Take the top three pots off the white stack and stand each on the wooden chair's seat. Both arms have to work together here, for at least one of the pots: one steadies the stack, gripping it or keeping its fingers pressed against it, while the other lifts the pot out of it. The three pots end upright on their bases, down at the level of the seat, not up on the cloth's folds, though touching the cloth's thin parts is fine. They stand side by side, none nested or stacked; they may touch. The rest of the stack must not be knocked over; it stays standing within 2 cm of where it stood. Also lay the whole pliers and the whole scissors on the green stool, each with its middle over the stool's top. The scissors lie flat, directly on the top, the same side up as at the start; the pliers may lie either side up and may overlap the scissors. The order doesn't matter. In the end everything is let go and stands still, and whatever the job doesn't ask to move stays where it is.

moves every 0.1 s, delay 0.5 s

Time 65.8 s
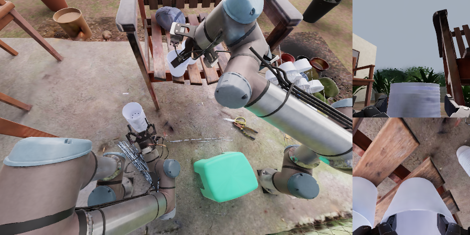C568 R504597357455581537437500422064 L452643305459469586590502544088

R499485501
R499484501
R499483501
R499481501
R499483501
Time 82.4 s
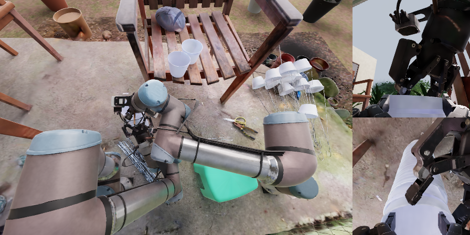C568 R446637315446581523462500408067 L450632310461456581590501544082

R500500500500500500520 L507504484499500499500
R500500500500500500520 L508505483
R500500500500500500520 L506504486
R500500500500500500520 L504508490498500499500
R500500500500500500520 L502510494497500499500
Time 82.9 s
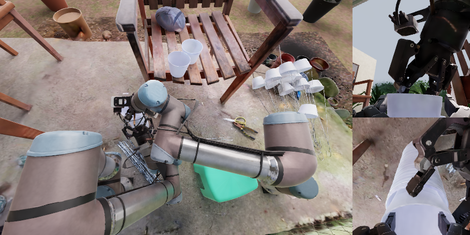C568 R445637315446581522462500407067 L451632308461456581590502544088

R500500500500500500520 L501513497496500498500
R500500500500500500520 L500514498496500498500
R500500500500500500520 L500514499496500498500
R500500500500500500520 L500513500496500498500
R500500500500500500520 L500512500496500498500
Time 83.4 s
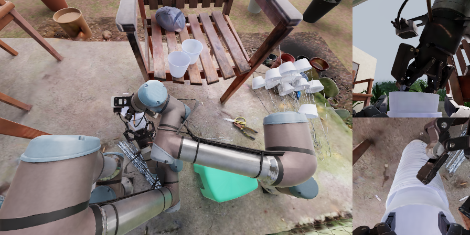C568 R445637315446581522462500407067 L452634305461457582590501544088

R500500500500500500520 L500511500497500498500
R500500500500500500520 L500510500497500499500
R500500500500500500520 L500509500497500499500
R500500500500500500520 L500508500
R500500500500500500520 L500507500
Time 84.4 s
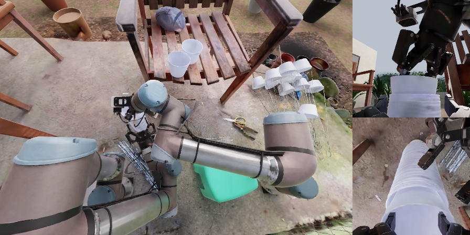C568 R445637315446581522462500407067 L452641304459464584590502544088

R500500500500500500520 L499505500
R500500500500500500520 L500505500
R500500500500500500520 L500504500498500499500
R500500500500500500520 L500504500
R500500500500500500520 L500504500
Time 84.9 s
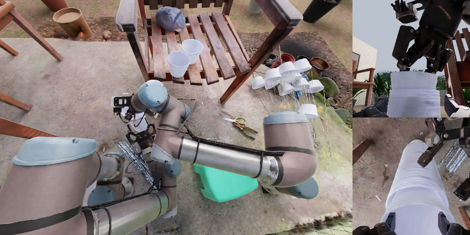C568 R445637315446581522462500407067 L452642304459466585590502544088

R500500500500500500520 L500504500
R500500500500500500520 L500504500
R500500500500500500520 L500504500
R500500500500500500520 L500503500
R500500500500500500520 L500502500
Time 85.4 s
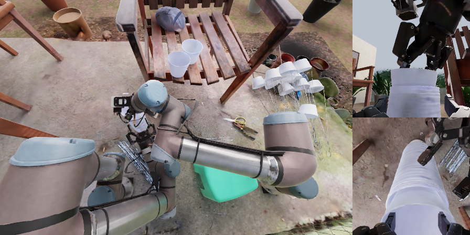C568 R445637315446581522462500407067 L452644305459468585590502544088

R500500500500500500520
R500500500500500500520
R500500500500500500520
R500494500500500500520
R500488500500500500520
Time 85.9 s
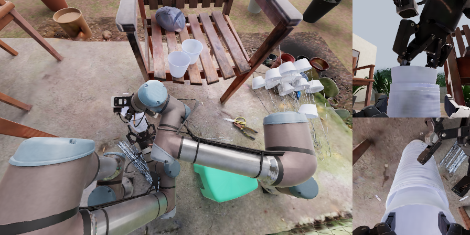C568 R445637315446581522462500407067 L452645305459468585590501544088

R500482500500500500520
R500479500500500500520
R500477500500500500520
R500479500500500500520
R500479500500500500520
R500479500500500500520
R500478500500500500520
R500477500500500500520
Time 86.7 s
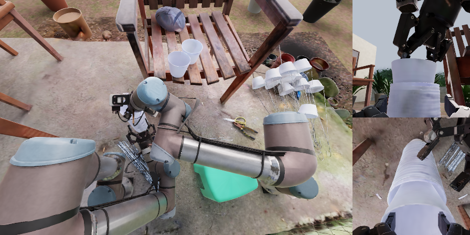C568 R445633315446581522462500407067 L452645305459468586590502544088

R500477500500500500520
R500479500500500500520
R500485500500500500520
R500491500500500500520
R499496500500500500520
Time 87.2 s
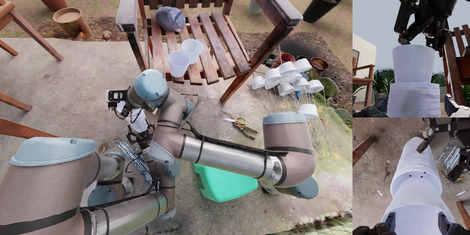C568 R446626315446581522462500407067 L452645305459468586590502544088

R499499500500500500520
R499500500500500500520
R500501500500500500520
R500501500500500500520
R508495504500502500520
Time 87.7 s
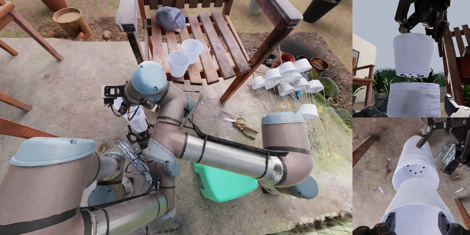C568 R446620315446581522462500407067 L452645305459468586590502544088

R531479513500506500520
R565458525500512500520
R604435537500519500520
R593443532500516500520
R620438534500520500520
R592455524500515500520
R615452525500518500520
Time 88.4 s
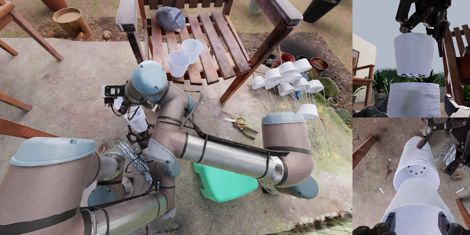C568 R448619316446581523461500408067 L452645305459468586590502544088

R629454523500520500520
R607464518500516500520
R607468515500516501520
R586478510500513501520
R562485506500509501520
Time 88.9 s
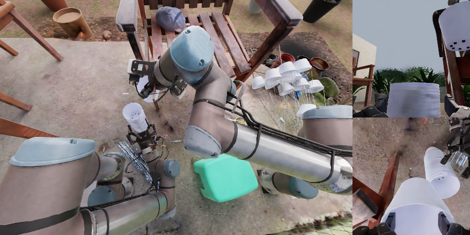C568 R479601326452581533444500417067 L452645305459468586590502544088

R540490504500506500520
R523495502500503500520
R512497501500502500520
R507498501500501500520
R504498500500501500520
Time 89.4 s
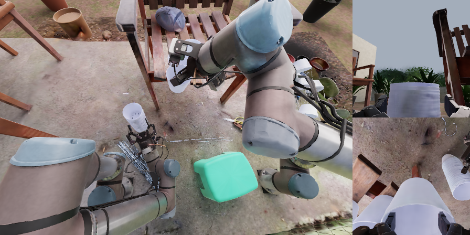C568 R508592331457581540432500427067 L452645305459468586590502544088

R503498500500500500520
R501499500500500500520
R500499500500500500520
R499500500500500500520
R499500500500500500520
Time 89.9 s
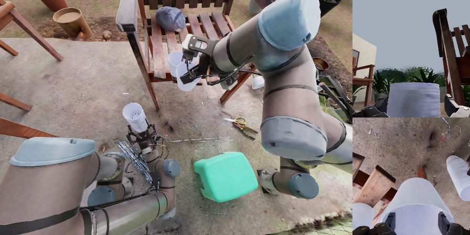C568 R515590332459581542429500430067 L452645305459468586590502544088

R518501521500501500520
R561504564500504500520
R607506602500507500520
R600505592500506500520
R578504569500505500520
R570503556500504500520
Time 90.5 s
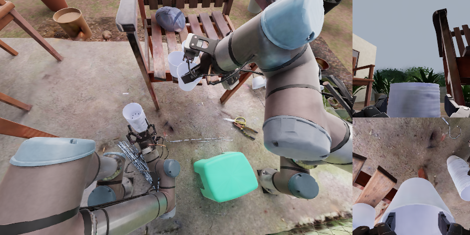C568 R516590332459581542429500430067 L452645305459468586590502544088

R547502536500503500520
R532501524500502500520
R519501514500501500520
R510500507500500500520
R504500503500500500520
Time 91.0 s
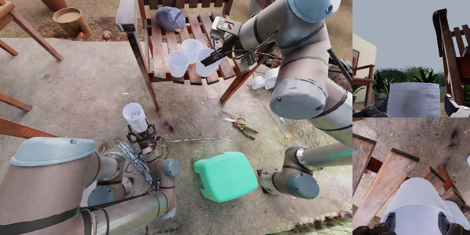C568 R538591355461581544425500434067 L452645305459468586590502544088

R502500501500500501520
R501500500500500501520
R500500500500500500520
R499500500500500500520
R499500500500500500520
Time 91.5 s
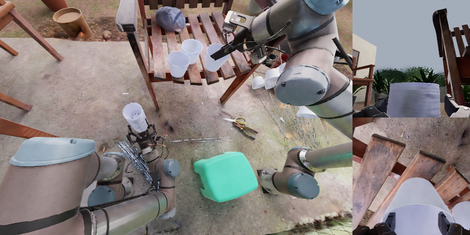C568 R548591362462581544424500435067 L452645305459468586590502544088

R499500500500500500520
R499503500500500500520
R499505500500500500520
R499507500500500500520
R499509500500500500520
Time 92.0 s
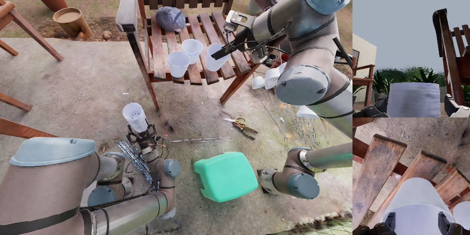C568 R548591362462581545424500435067 L452645305459468586590502544088

R499509500500500500520
R499508499500500500520
R500507499500500500520
R500506499500500500520
R500506500500500500520
R500505500500500500520
R500505500500500500520
R500505500500500500520
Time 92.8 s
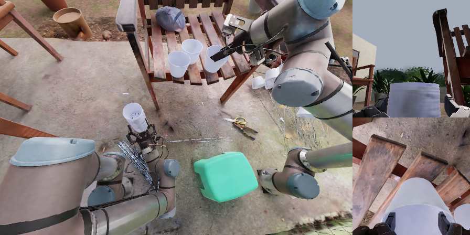C568 R548594362462581544424500435067 L452645305459468586590502544088

R500504500500500500520
R500504500500500500520
R500504500500500500520
R500504500500500500520
R500504500500500500520
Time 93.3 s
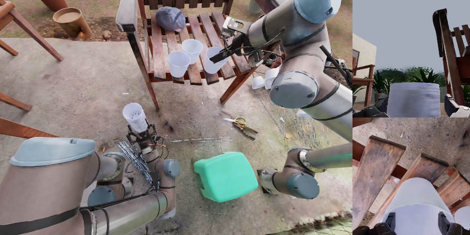C568 R548595362462581544424500435067 L452645305459468586590502544088

R500504500500500500520
R501504499500500500520
R501504499500500500520
R501503499500500500520
R500502500500500500520
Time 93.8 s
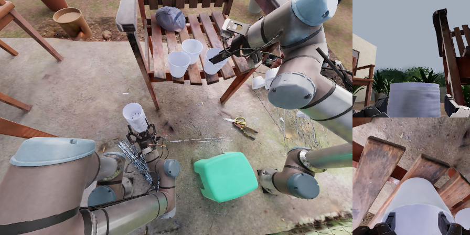C568 R548597362462581544424500435067 L452645305459468586590502544088

R500501500500500500520
R500500500501500500520
R500500500500500500520
R500500500500500500496 L502500497
L504500495
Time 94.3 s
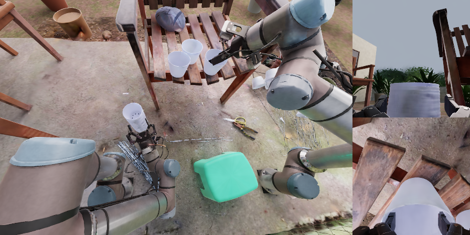C568 R548598362462581544424500435067 L452645305459468586590502544088

L505500492
R500499500 L507500491
R500494500 L506500491
R500489500 L505500493
R500485500 L504500494
R500484500 L503500495
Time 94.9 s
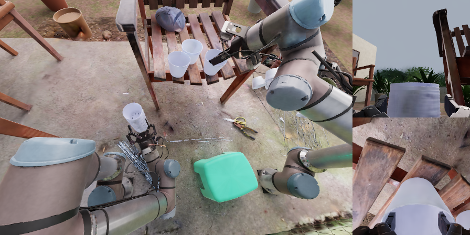C568 R548598362462581544424500435067 L453645304459468585590502544088

R500485501 L503500496
R500487501 L503500496
R500490501 L502500497
R499491501 L502500498
R499492501 L501500498
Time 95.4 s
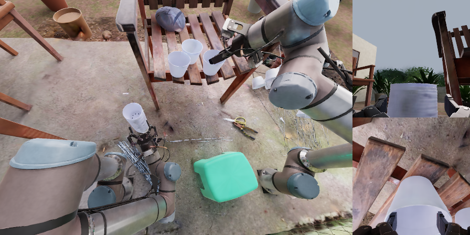C568 R548595362462581544424500435063 L454645302459468585590502544088

R499492501 L501500498
R499493501 L501500498
R499493500
R500494500 L501500499
R500495500
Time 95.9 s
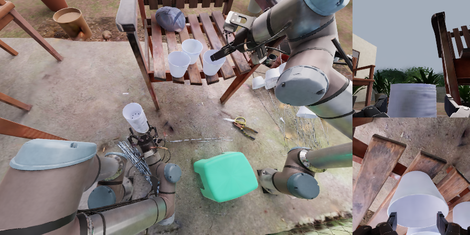C568 R548591362462581544424500435063 L455645301459468585590502544088

R499495501
R499496501 L501500499
R499496501
R499497501
R499497501
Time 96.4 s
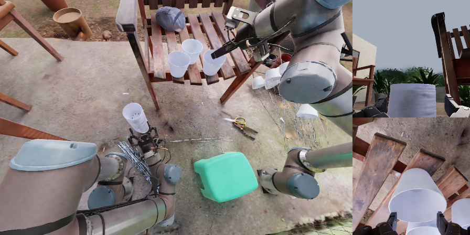C568 R548588362462581544424500435063 L455645300459468586590502544088

R499497501
R499498500
R500498500500500500524 L501500499
R500498500500500500524
R500498501500500500524
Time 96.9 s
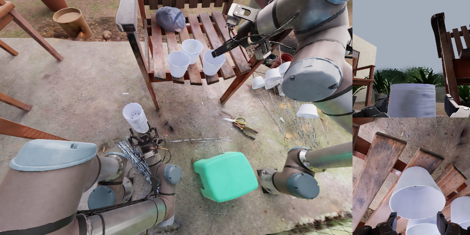C568 R548587362462581544424500435063 L455645300459468586590502544088

R499497501500500500524
R499497501500500500512 L500500499
R499497501 L500500499
hold
hold
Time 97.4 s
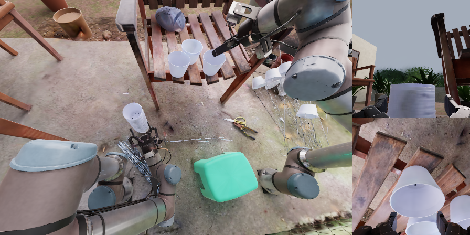C568 R548586362462581544424500435070 L455645300459468586590502544088

hold
hold
hold
R501502498
R507503492501501501500
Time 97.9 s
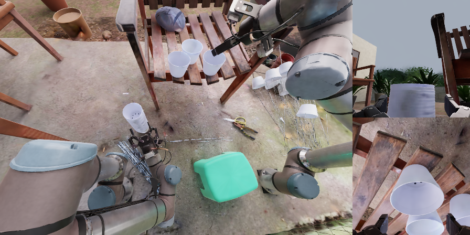C568 R548585362462581544424500435087 L456645300459468586590501544088

R514506483503503502500
R524510472504504503500
R534515461506506505500
R543523454506506506500
R551530449507507507500
R556536447507507508500
R558541449507507508500
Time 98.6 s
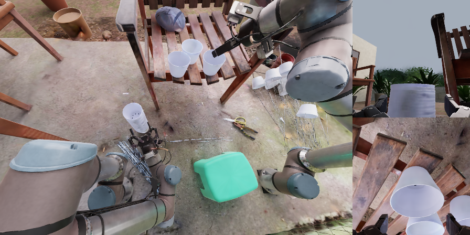C568 R549586361462581545424500436087 L455645300459468586590502544088

R556542453506507508500
R549539461505506507500
R538531470504505506500
R526521481502503504500
R516512488502502502500
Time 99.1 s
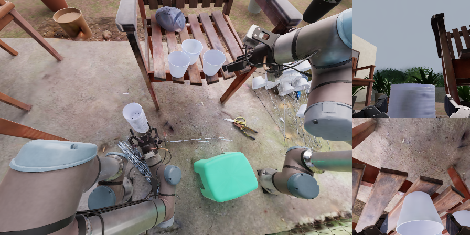C568 R562593348460575553420499441087 L455645300459468586590502544088

R509506494
R504503497
R502501498
hold
hold
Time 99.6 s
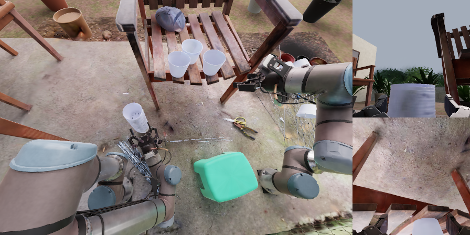C568 R575603337459570558417497445087 L455645300459468586590502544088

R504509501499499499500
R514534505498497495500
R531571508495494489500
R554613508492490483500
R548601506493491484500
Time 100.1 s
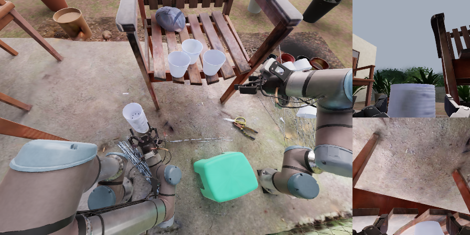C568 R577604336459569559416497446087 L455645300459468586590502544088

R568627500490489481500
R554596498492491486500
R575622487489489484500
R559593487491491488500
R580618473488488487500
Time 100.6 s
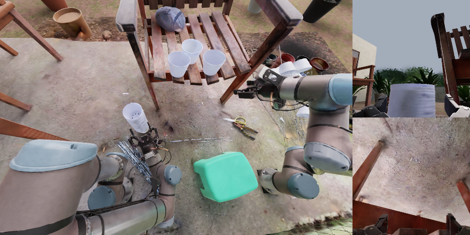C568 R583618337462574556418501442087 L455645300459468586590502544088

R562590476490491490500
R580608460487488490500
R561582466489491493500
R574593450487489493500
R577594439486488494500
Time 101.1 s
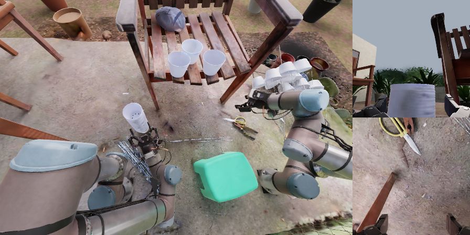C568 R602651336470584545426508434087 L455645300459468586590502544088

R562575448489491496500
R557568445489491497500
R543551455491493499500
R530534467494495499500
R518521479496497500500
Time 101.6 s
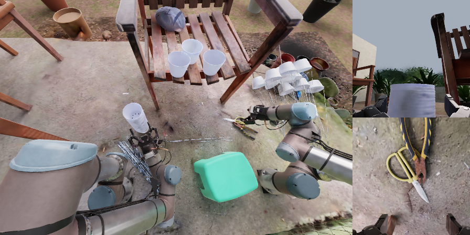C568 R623680326474591531434507425087 L456645300459468586590502544088

R510511489
R504506495
R502503498
hold
hold
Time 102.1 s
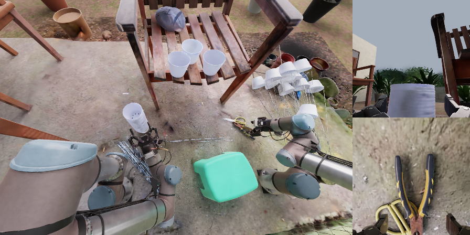C568 R640700311475595519441501419087 L456645300459468586590502544088

hold
hold
hold
hold
hold
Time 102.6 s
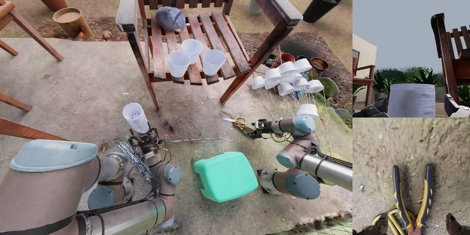C568 R641701310475595518441500419087 L456645300459468586590502544088

R502504500500499500494
R506510499500497500494
R508514498500496500494
R509514498500496500490
R507516498500497500500
R506516498
R504515498
R503515498
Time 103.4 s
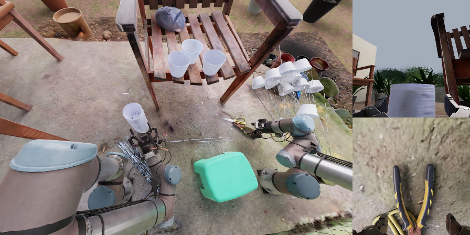C568 R642702310475595518442500418085 L456645300459468586590502544088

R502515499
R501512499
R501511499
R501510499
R501507499500499500460
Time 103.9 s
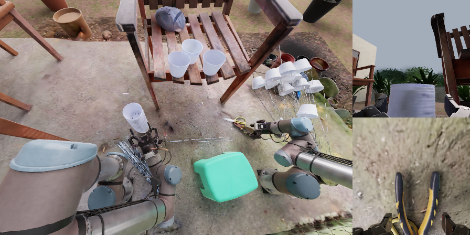C568 R643706310474595517445500417077 L456645300459468586590502544088

R501505499500499500460
R501503499500499500460
R501502499
R501501499500500500460
R500501499500500500460
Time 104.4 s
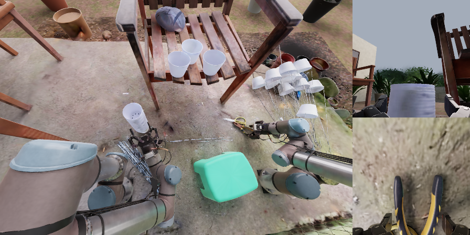C568 R644710310474595517445500417077 L456645300459468586590502544088

R500501499499500499460
R500501499499500499460
hold
hold
hold
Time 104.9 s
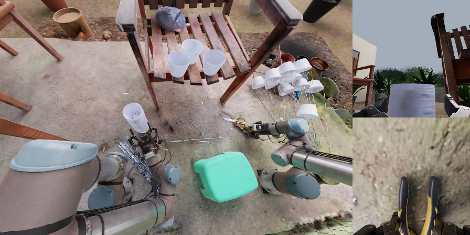C568 R644711310474595517445500416056 L456645300459468586590502544088

hold
R500500499
R500499499
R500493499
R501487499
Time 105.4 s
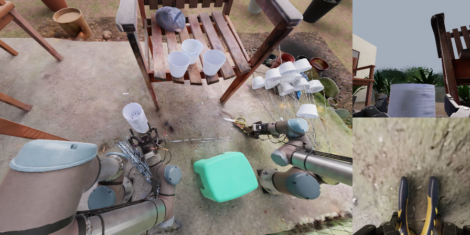C568 R644711310474595517446500416056 L455645300459468586590502544088

R500486499
R499482501
R499480501
R499484501
R499488501
R499492501
R499495501
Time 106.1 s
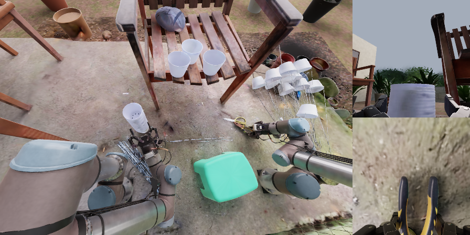C568 R644709309475595516446500416056 L455645300459468586590502544088

R499497502
R499498502
hold
hold
hold
